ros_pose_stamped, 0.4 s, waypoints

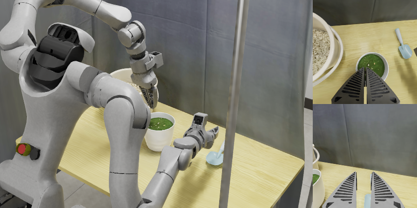R 526 -199 146, 92 19 -34, 20 -98 0, 44. L 495 44 178, 18 -13 -97, -19 -98 10, 3. Camera -898 -911 1289, 69 47 -55, 56 -83 0
right_pose: {position: {x: 0.5261, y: -0.1988, z: 0.1458}, orientation: {x: -0.816, y: -0.083, z: -0.570, w: 0.057}}
right_gripper: {position: 0.0436}
left_pose: {position: {x: 0.4951, y: 0.0442, z: 0.1779}, orientation: {x: 0.989, y: -0.091, z: 0.099, w: 0.058}}
left_gripper: {position: 0.0030}

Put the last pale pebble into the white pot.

right_pose: {position: {x: 0.5258, y: -0.1989, z: 0.1458}, orientation: {x: -0.815, y: -0.083, z: -0.570, w: 0.058}}
right_gripper: {position: 0.0447}
left_pose: {position: {x: 0.4749, y: 0.0225, z: 0.1136}, orientation: {x: 0.988, y: -0.095, z: 0.096, w: 0.074}}
left_gripper: {position: 0.0000}
